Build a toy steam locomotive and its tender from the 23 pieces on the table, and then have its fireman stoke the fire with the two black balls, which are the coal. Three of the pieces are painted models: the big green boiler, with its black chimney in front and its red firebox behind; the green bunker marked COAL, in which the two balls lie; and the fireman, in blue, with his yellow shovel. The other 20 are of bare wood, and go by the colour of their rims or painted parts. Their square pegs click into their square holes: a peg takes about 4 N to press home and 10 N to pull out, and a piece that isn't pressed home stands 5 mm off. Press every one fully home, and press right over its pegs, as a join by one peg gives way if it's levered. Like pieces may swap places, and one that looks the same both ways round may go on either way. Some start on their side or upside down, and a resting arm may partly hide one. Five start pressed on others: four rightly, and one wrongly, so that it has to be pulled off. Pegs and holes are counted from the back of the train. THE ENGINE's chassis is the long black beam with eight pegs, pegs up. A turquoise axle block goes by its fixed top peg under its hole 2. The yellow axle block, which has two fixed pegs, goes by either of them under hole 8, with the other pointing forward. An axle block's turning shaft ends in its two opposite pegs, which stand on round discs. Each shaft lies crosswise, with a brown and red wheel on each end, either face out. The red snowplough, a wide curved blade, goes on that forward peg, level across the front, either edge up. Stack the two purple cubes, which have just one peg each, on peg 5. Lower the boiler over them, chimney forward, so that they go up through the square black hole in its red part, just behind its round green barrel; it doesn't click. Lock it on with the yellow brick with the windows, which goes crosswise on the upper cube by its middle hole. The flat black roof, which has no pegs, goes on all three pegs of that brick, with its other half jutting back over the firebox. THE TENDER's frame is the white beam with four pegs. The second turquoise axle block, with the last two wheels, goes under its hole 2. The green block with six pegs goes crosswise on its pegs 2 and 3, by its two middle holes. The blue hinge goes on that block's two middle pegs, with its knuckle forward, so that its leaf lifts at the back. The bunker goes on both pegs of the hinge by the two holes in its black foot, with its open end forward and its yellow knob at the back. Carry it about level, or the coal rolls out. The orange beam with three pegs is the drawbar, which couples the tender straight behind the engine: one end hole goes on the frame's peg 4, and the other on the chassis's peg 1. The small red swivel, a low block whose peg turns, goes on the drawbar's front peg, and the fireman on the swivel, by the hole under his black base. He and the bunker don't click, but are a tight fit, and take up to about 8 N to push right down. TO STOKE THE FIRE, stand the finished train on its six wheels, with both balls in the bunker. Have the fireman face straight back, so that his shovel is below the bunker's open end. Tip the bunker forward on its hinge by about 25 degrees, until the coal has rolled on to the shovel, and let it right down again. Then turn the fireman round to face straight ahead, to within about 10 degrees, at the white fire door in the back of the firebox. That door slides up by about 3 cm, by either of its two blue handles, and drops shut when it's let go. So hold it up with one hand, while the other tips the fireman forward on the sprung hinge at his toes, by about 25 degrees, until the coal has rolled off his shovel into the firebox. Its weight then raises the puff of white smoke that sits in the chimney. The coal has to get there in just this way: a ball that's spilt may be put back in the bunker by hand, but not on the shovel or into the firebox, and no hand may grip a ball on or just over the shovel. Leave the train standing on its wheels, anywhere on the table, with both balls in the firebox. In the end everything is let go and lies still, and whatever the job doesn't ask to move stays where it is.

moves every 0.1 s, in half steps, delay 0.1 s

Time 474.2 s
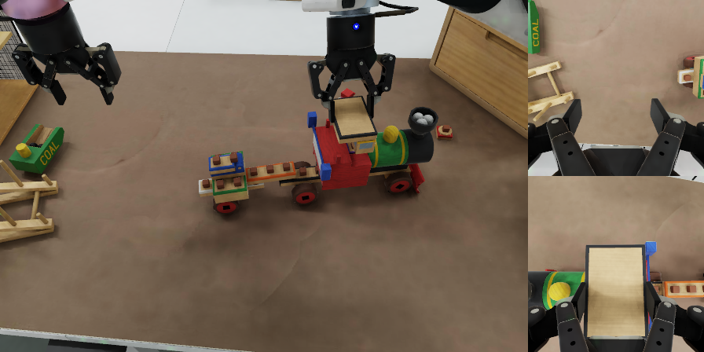C552 R533627378505587452401500489064e584571310 L422615379499600500600501496078e411537260

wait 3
R502504500
R502510502
R500516502
R500522502502500502490
R498526502
R498530504
R498530504502498504490e526498502
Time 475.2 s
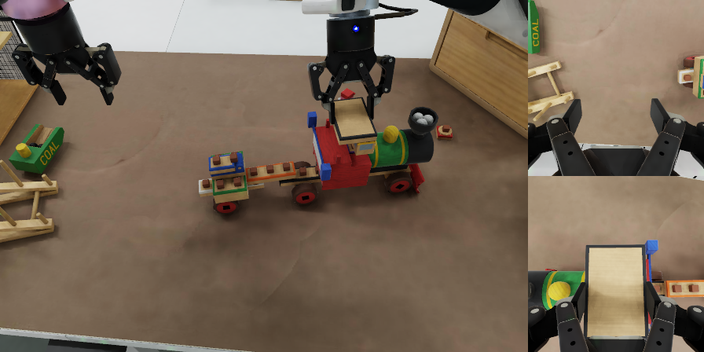C552 R533629378505587452401500489064e584572310 L422615379499600500600501496078e411537260

R500532504e528498503
R498526504503500506490
R496520502503502506490
R496514500
R494510499
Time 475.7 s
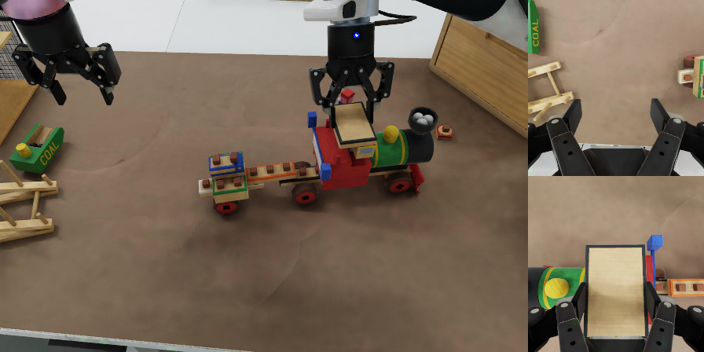C552 R533632379505587452401499488064e586572311 L422615379499600500600501496078e411537260

R494508497
R494508497
R498506496
R502504496
R504500498
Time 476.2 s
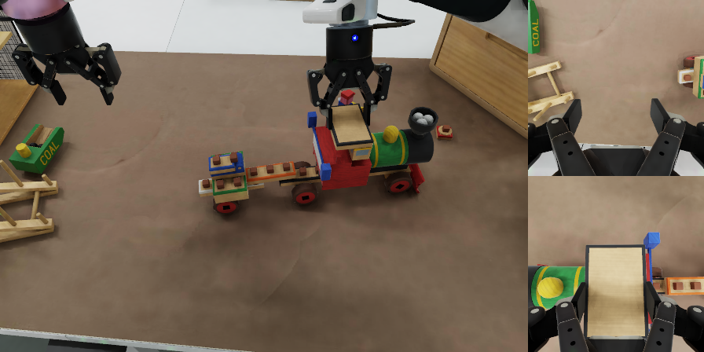C552 R532633379503588452401497489064e587572311 L422615379499600500600501496078e411537260

R506496497
R504496498
R502496498
hold
hold
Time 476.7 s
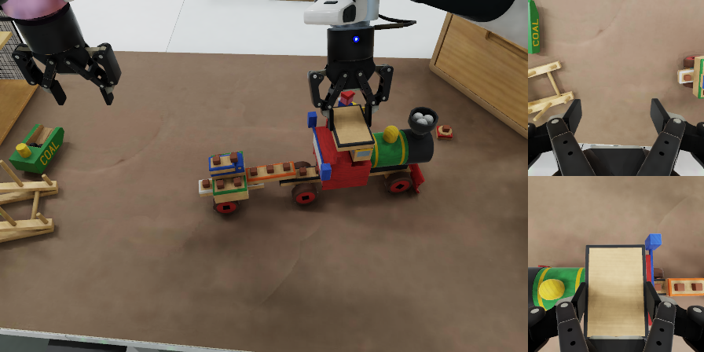C552 R533633379503588453401498489064e588571310 L422615379499600500600501496078e411537260

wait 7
R498502502
hold
R498504500
R496504500e505512510
R496504500e507514509
R496504500
R496506500
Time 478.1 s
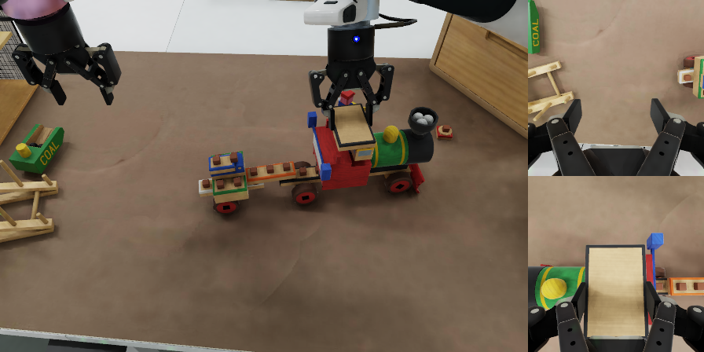C552 R533633379504589454401499489064e589571310 L422615379499600500600501496078e411537260

R498508500
R500508500
R500506500
R500506500
R498506500
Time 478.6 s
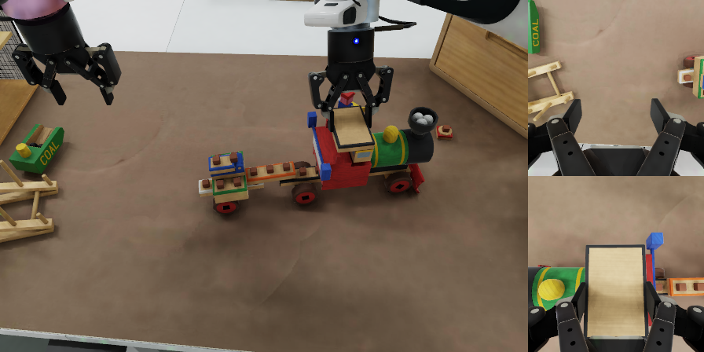C552 R533634379503588453401498489064e590572311 L422615379499600500600501496078e411537260

R498506500e509512509
Re507510507
hold
hold
hold
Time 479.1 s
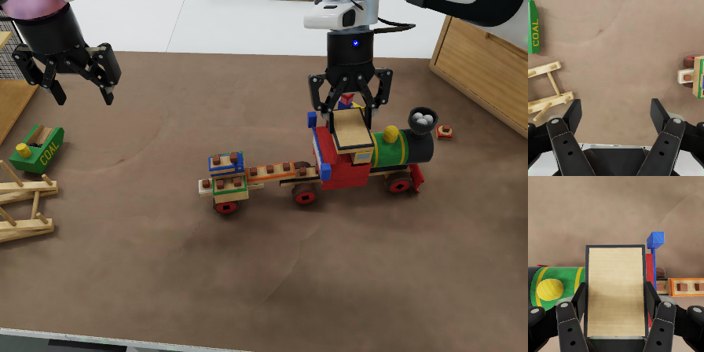C552 R533635379504588453401498489064e591573311 L422615379499600500600501496078e411537260

hold
hold
hold
hold
R498510502
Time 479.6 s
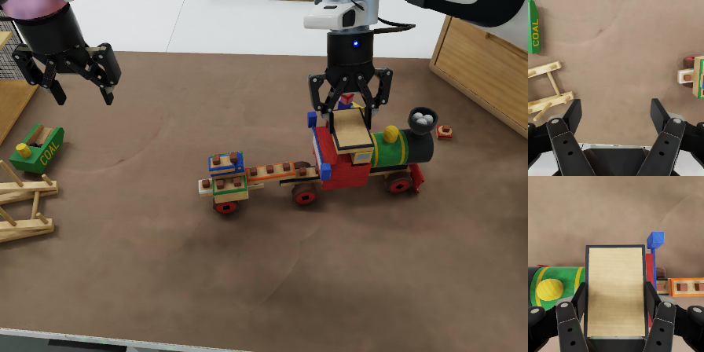C552 R533635379504588453401498489064e591573311 L422615379499600500600501496078e411537260

R498522504502500502490
R499530508504500502490
R499538510506500501490
R497542512508500501490
R497544514508500501490
R497546514508500501490
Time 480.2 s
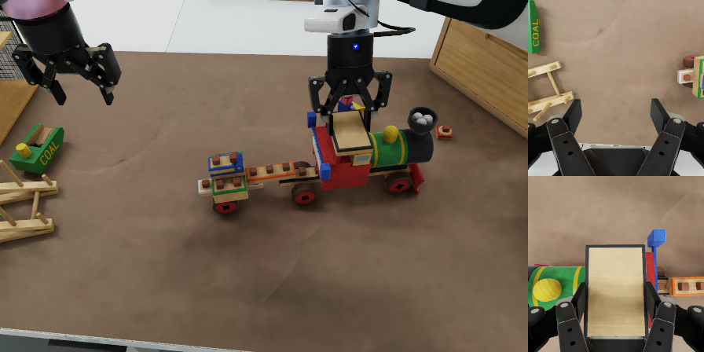C552 R533636379503589454401498489064e592572311 L422615379499600500600501496078e411537260

R497546514508498501490
R497544514506498501490e513506505
R497544514e511510507
R497544514
R499528508498500500490
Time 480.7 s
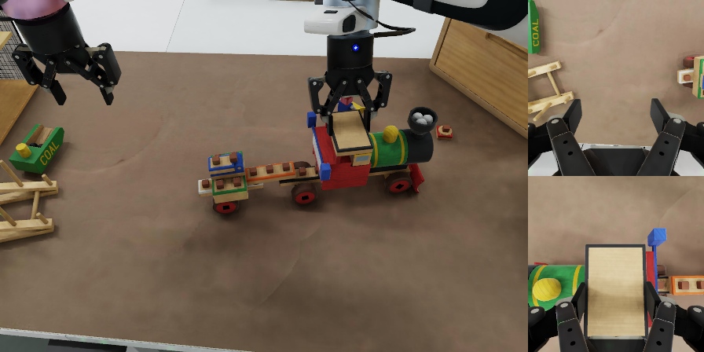C552 R532636379503590456401498489064e594571311 L422615379499600500600501496078e411537260

R500512502494500499490
R500512502
R500514502
R500514502
R500514502
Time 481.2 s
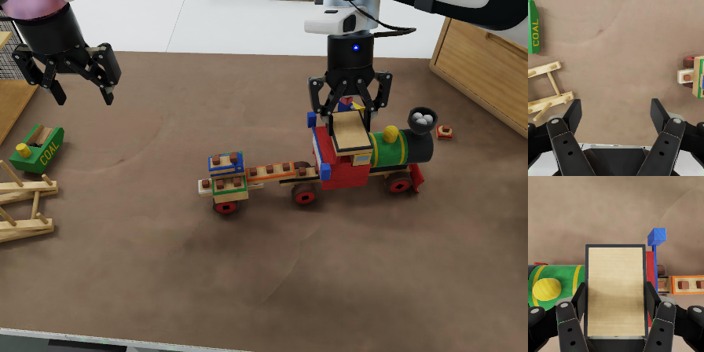C552 R533636379503590456401498489064e594572311 L422615379499600500600501496078e411537260

R500514502
R500514502
R500514502
R500514502
R500514502
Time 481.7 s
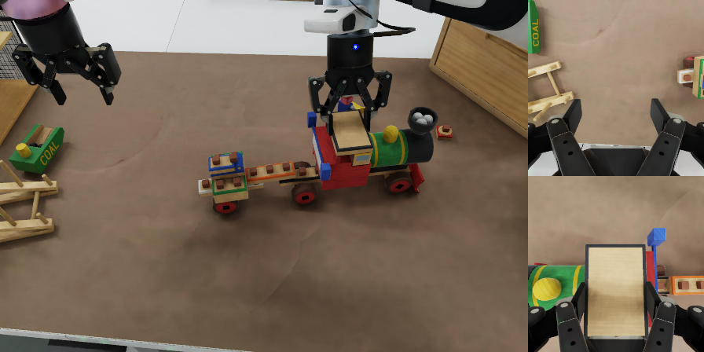C552 R533636379503589454401498490064e593573312 L422615379499600500600501496078e411537260

R500514502
R500514500
R500514500
R500514500
R500506500
R500498500500500500490
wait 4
R500498500500500500514
R500498500500500500514
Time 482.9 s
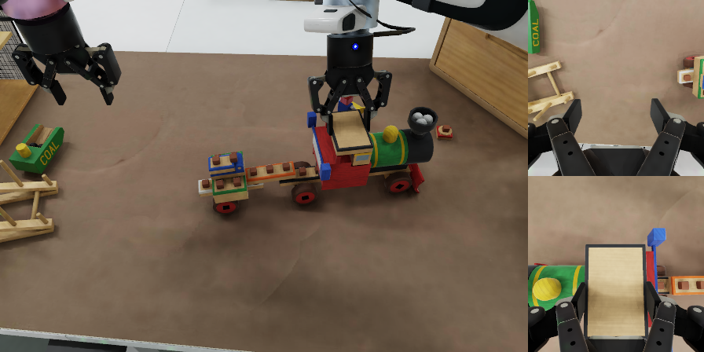C552 R533636379503589454401498490064e593573312 L422615379499600500600501496078e411537260

R500498500500500500514
R500498500500500500509
R500494500
R498492500
R500492500
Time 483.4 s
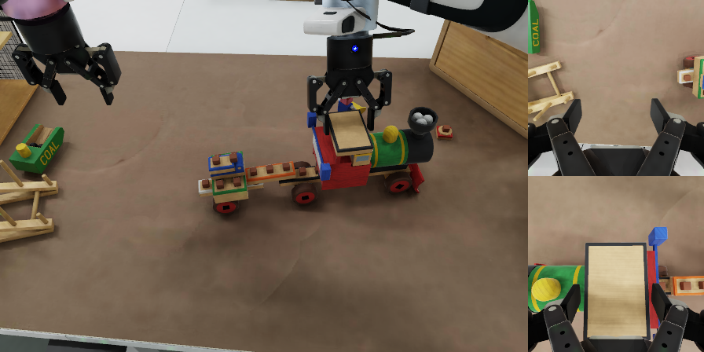C552 R533637379503589454401498490077e593573312 L422615379499600500600501496078e411537260

R500492500
R500494500
R500494498
R500496498
R502496496
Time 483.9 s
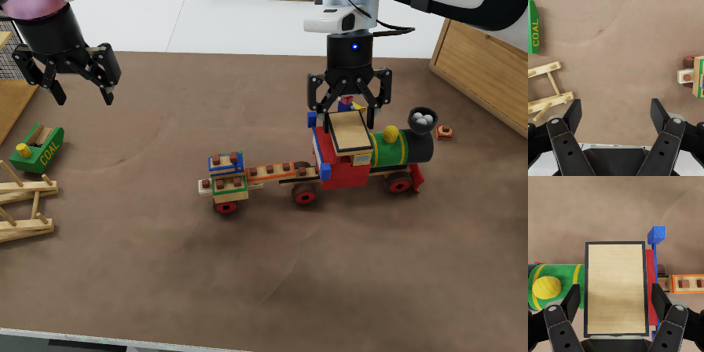C552 R532636379503589454401498490077e593573312 L422615379499600500600501496078e411537260

R502498496
R502498496
R502498498
R504498498
R504500498
R504500498
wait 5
R500472498
R500440498
R500412500
R496396504
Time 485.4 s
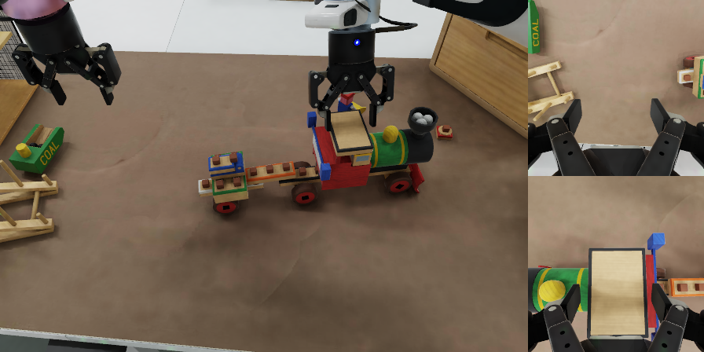C552 R533632378504588453401498489077e592572311 L422615379499600500600501496078e411537260

R493392509
R491396509
R491432513
R492468517
R494502519
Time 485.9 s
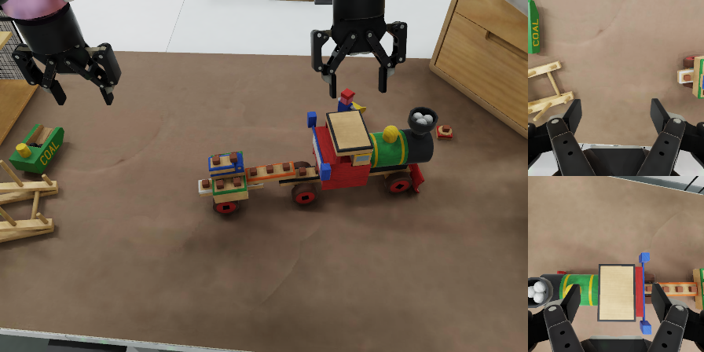C552 R533612377505589455401499488077e585572310 L422615379499600500600501496078e411537260

R498520520
R500526520
R500522518
R499518516
R499508514
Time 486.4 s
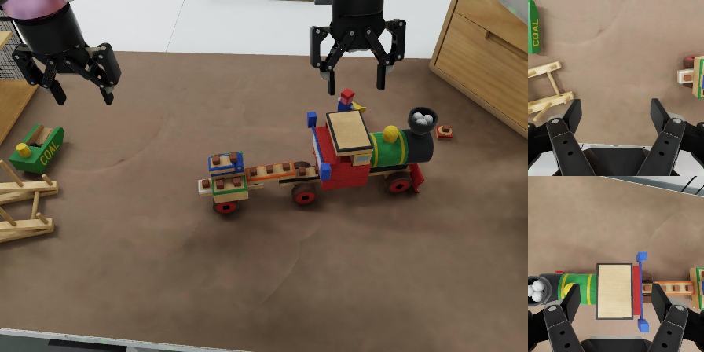C552 R533613378504589454401498489077e583574311 L422615379499600500600501496078e411537260

R501500510
R500492504
R500490500
R500494498
hold
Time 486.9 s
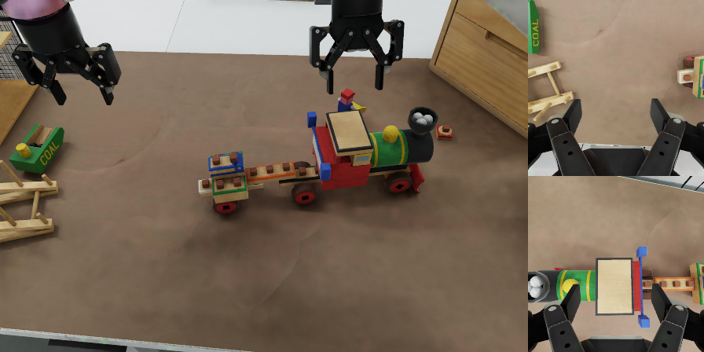C552 R532614379503589454401497490077e581577313 L422615379499600500600501496078e411537260

hold
hold
hold
hold
hold
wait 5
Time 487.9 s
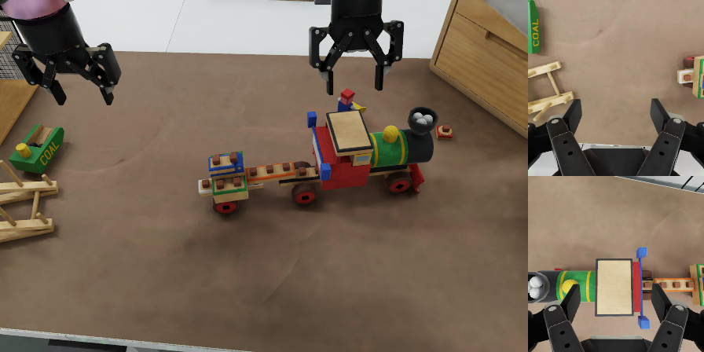C552 R532614379503589454401498489077e581576312 L422615379499600500600501496078e411537260

R500496500
R500496500
hold
R498498502e502496498
R496502504504504498500e502496498
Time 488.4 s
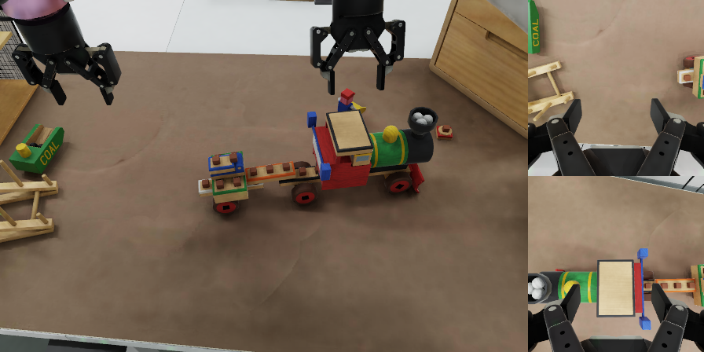C552 R533613379503589454401498489077e582576312 L422615379499600500600501496078e411537260

R495504507504510496500e502494498
R495506509505514491500e504492496
R495508511507520489500e503490494
R495510513509526485500e503484492
R497510514510532481500e505480487
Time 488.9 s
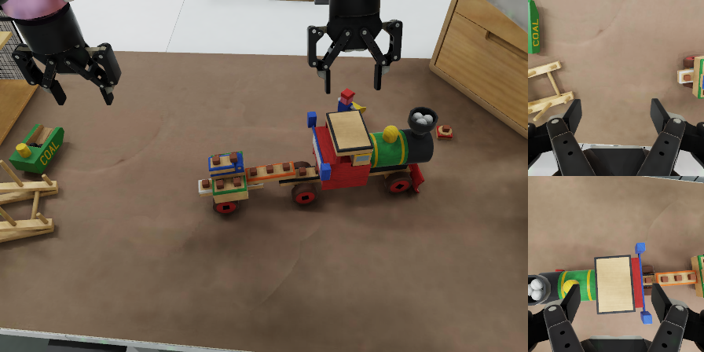C552 R531614380503590456400502497077e582575312 L422615379499600500600501496078e411537260

R497512514512536479500e505478486
R495512516514542479500e505474484
R494512517516548476500e504470480
R498514518516552476500e506468477
R500514518518558476500e506466475
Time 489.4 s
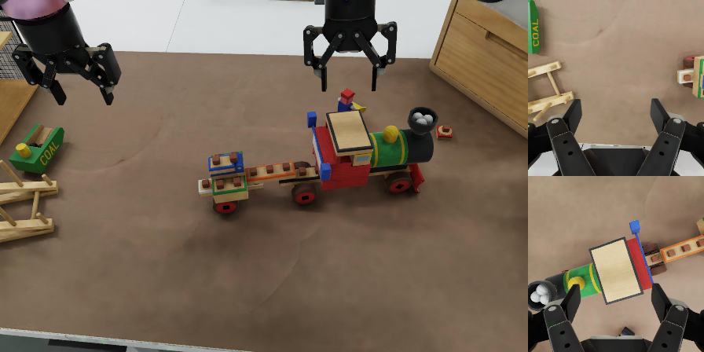C552 R531617384505593464404515523077e583572310 L422615379499600500600501496078e411537260

R500516520518562476500e506464473
R504516520520568476500e507462471
R508516521520572478500e507460469
R512516523522574480500e507458465
R516516525522578482500e509456463
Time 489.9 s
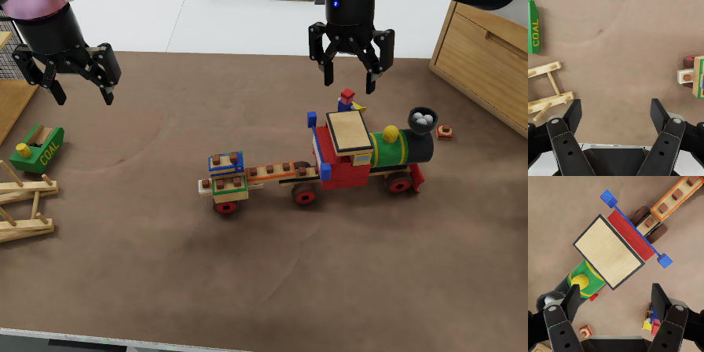C552 R533621390507596474425523562077e585566306 L422615379499600500600501496078e411537260

R522514526522580482500e508456461
R528512525525584484500e508456459
R533510527525586488500e508454455
R537510527527588489500e508454451
R542506524527590491500e509454449
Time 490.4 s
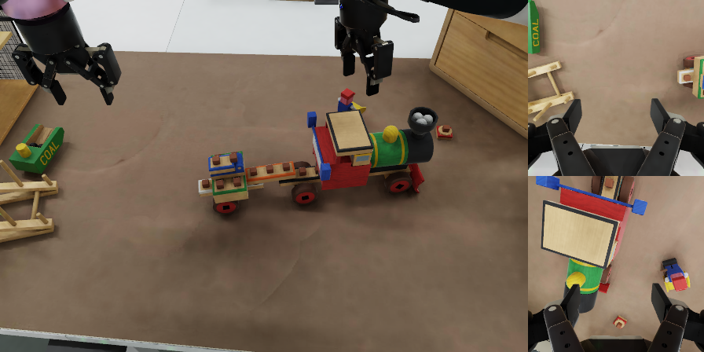C552 R540625398508599485469516594077e587560301 L422615379499600500600501496078e411537260

R546504524528590495500e507454447
R548500522526590498500e507456447
R554498519526590502500e507458445
R556496519526590504500e507460445
R558494517527590506500e507460445
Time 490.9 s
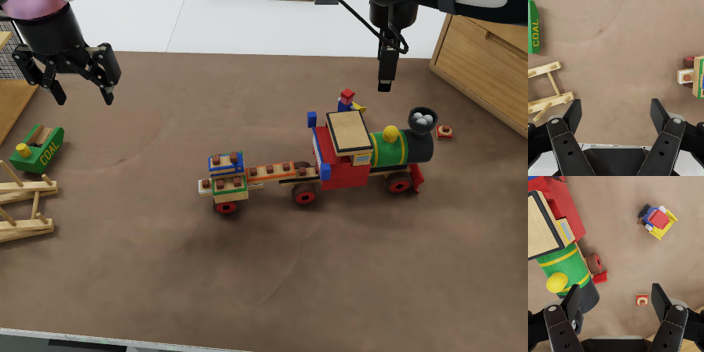C552 R553628406508600498526500596077e590554294 L422615379499600500600501496078e411537260

R557490513527588508500e507462445
R557488511527586512500e507464445
R555486509527584514500e507466445
R557484505526580516500e507468445
R555482503524576516500e505472447
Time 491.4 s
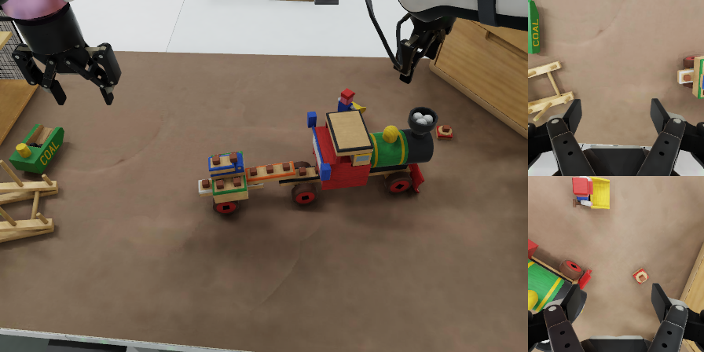C552 R569627411507599512574487566077e593548286 L422615379499600500600501496078e411537260

R552482501524574518500e506474451
R546482500524570518500e504476453
R540482498522564518500e504480455
R536482495520558518500e504482459
R530480495518552518500e502484462
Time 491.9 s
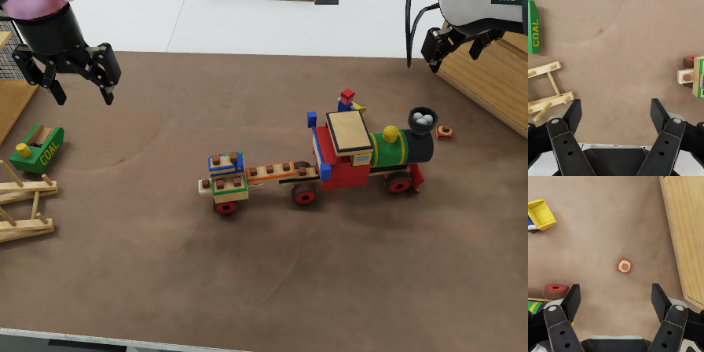C552 R585625412507597523597487522077e595544278 L422615379499600500600501496078e411537260

R524482496518548518500e503486466
R518482496516542517500e501488470
R510484497513534515500e500490476
R500486498511526513500e500492480
R490486499507520511500e499494486
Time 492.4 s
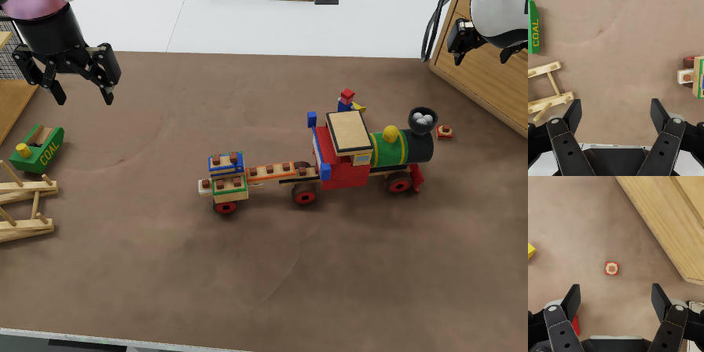C552 R596624411508595531599495492077e597542272 L422615379499600500600501496078e411537260

R482488502505512510500e497496492
R476488504503506508500e496498496
R472490507503500506500
R471490509
R467490509
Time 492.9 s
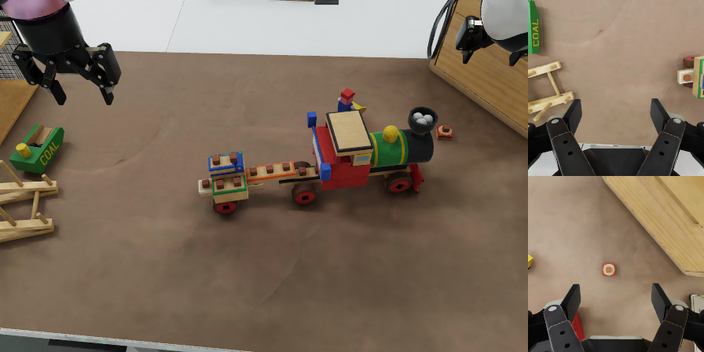C552 R599623410508594533599498483077e597541270 L422615379499600500600501496078e411537260

R465490509
R470490507
R481492508
R495494507
R503496508
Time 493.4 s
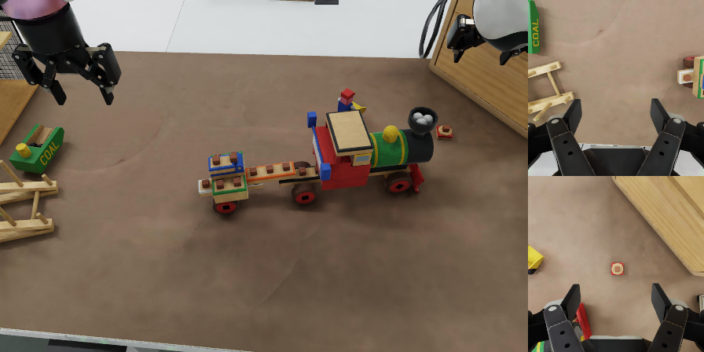C552 R594622410505594533599500485077e597541270 L422615379499600500600501496078e411537260

R505498508
R503500506
R500502504
R498504502
R498506502
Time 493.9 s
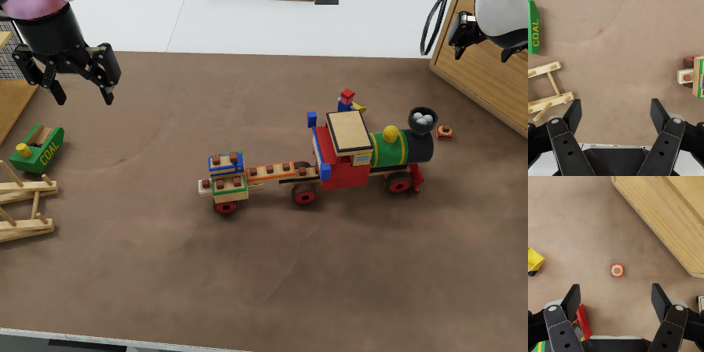C552 R595622411505594534599500484077e597541270 L422615379499600500600501496078e411537260

R498506502
R498504502
hold
hold
hold
hold
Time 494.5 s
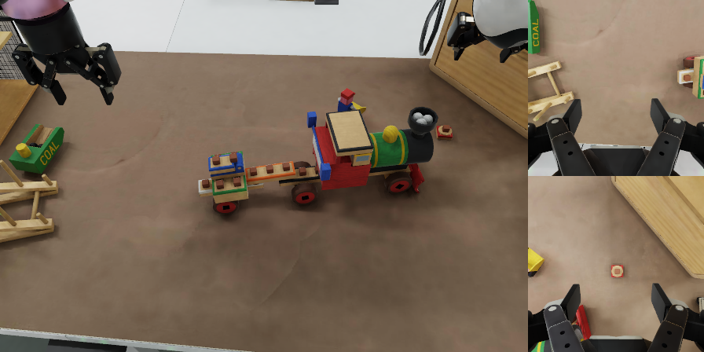C552 R594622412506594534599500484077e597541271 L422615379499600500600501496078e411537260

hold
hold
hold
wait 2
R502530502504500500476
R505558506508500499476
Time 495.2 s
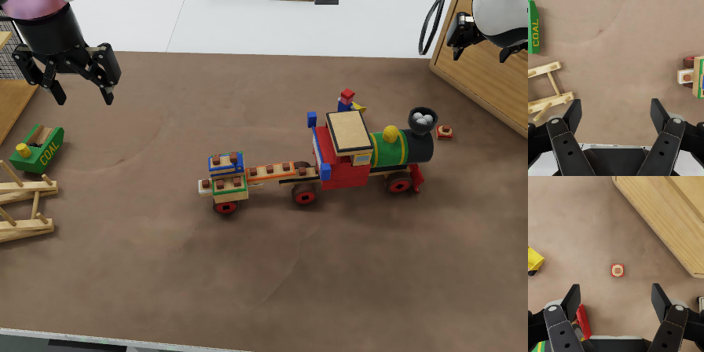C552 R594622412506594533599500485077e597541271 L422615379499600500600501496078e411537260

R505588510512500499477
R507580507512502499494
R511586505512502497500
R514584505514504497500
R514590505516504495500
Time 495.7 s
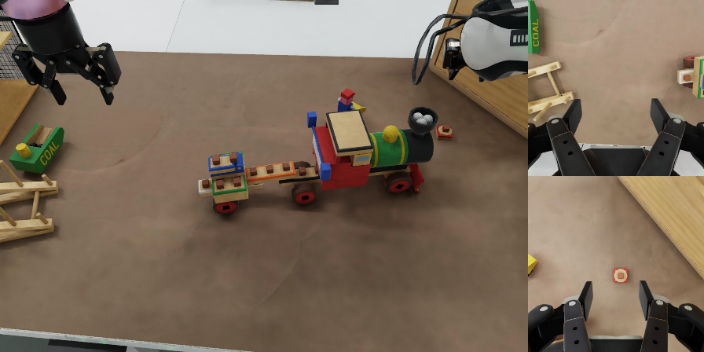C552 R593635413504593536599501486053e597543275 L422615379499600500600501496078e411537260

R514572501514502495500
R510576501514502497500
R508570501514502497500
R508568499514502497500
R506564497514502497500
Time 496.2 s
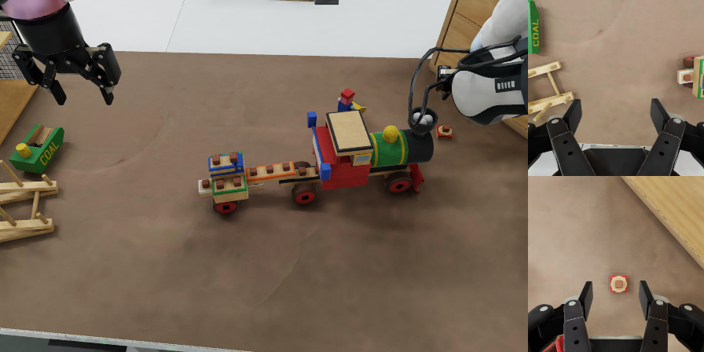C552 R595649415506591541599501485053e597545280 L422615379499600500600501496078e411537260

R504554498512502497500
R502542496510500499500
R497534494508500499500
R497526494506500499500
R497522494
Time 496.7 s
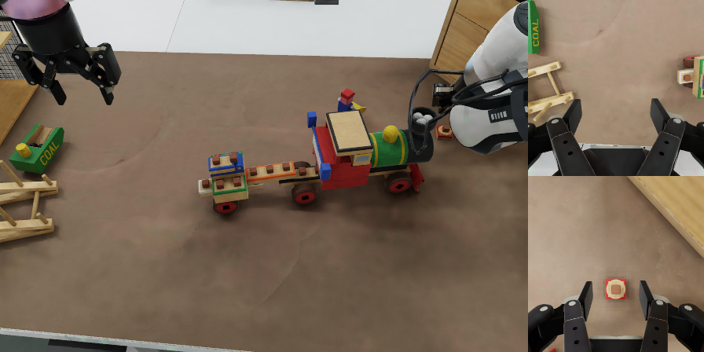C552 R596658415507590544599500485053e597547284 L422615379499600500600501496078e411537260

R495520494
R495520494506500499500
R495522494506500499500
R495518492506500499500
R497512492
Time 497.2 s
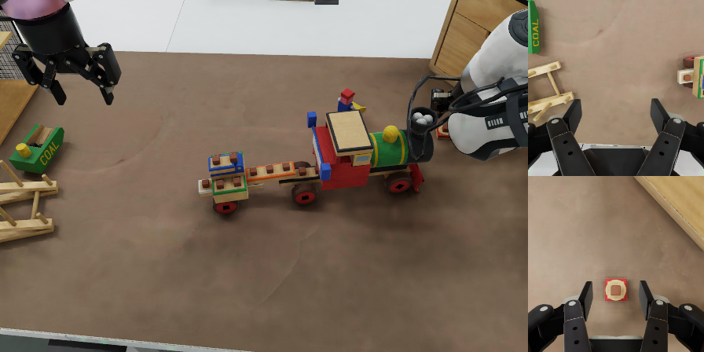C552 R596662415507590544599500485053e597548286 L422615379499600500600501496078e411537260

R497506492
R497502492
R495502492
R495502492
R495502490
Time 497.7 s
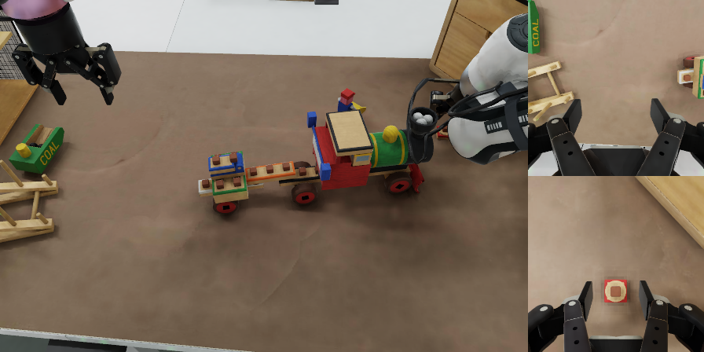C552 R596663415507589545599500485053e597548286 L422615379499600500600501496078e411537260

R497500492
R499498494
R502494496
R502494498
R502494498
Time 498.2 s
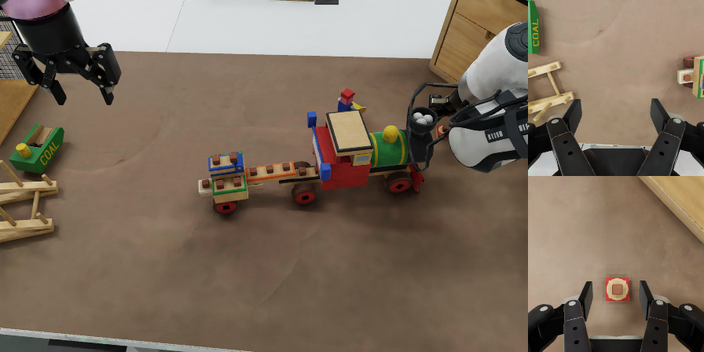C552 R595664415507588546599500485053e596548286 L422615379499600500600501496078e411537260

R500494496
R500496496
hold
hold
hold
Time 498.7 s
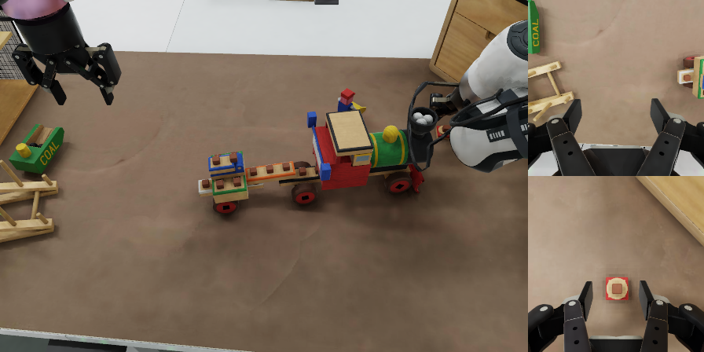C552 R595663414507588547599501485053e596548286 L422615379499600500600501496078e411537260

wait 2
R500518500
R502532502498498500500
R502536502
R501540508
R501540512
R501538514
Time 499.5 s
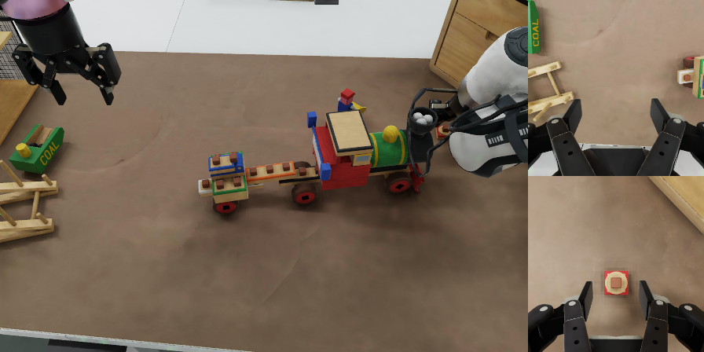C552 R595666413507589545599500485053e596548286 L422615379499600500600501496078e411537260

R501534514
R499526514
R499522514
R499522514
R499522516
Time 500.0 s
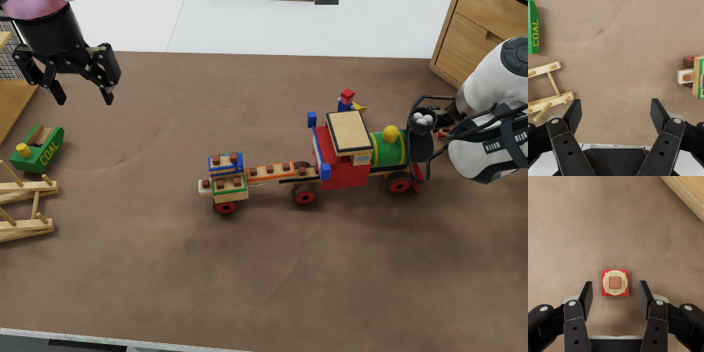C552 R596670413507589545599500486053e596550289 L422615379499600500600501496078e411537260

R499524516
R499522514
R497518516
R497514516
R499510516
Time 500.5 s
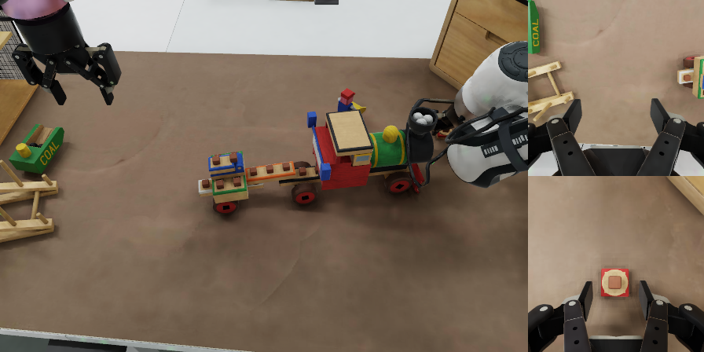C552 R596672412507589545599500486053e596551290 L422615379499600500600501496078e411537260

R499510516
R499510516
R499510514
R499508512
R501502512
